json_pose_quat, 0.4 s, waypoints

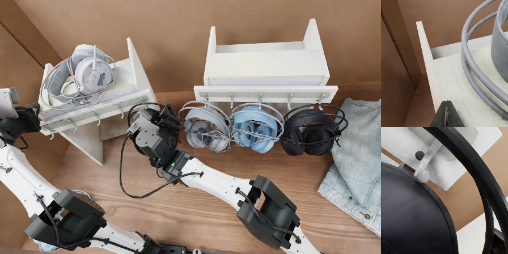R 406 224 300, 98 18 -9, 20 -73 65, 68. L 349 586 423, 94 10 -31, 9 -99 -7, 0. Camera -9 -15 859, 53 20 -82, 11 -98 -17
{"right": {"position": [0.406, 0.224, 0.300], "rotation": [0.175, 0.666, 0.320, 0.651], "gripper": 0.068}, "left": {"position": [0.349, 0.586, 0.423], "rotation": [0.053, -0.810, -0.015, -0.583], "gripper": 0.000}}

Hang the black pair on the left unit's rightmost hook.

{"right": {"position": [0.410, 0.231, 0.288], "rotation": [0.170, 0.662, 0.337, 0.648], "gripper": 0.027}, "left": {"position": [0.352, 0.586, 0.402], "rotation": [0.020, -0.820, -0.028, -0.571]}}
